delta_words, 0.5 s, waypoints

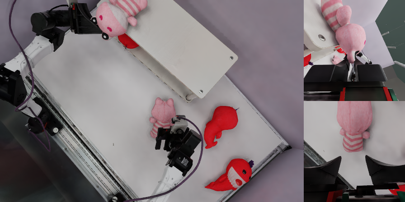R 62 1088 -97, -25 86 45, 96 28 0, 84. L -186 827 304, 97 -22 -9, -23 -89 -40, 12. Camera 1191, 0 100 6, 100 0 0

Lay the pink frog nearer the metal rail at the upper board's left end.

R left 1 down 2 away 1 tipaway 0 L left 1 down 3 away 1 tipaway 0 close 12
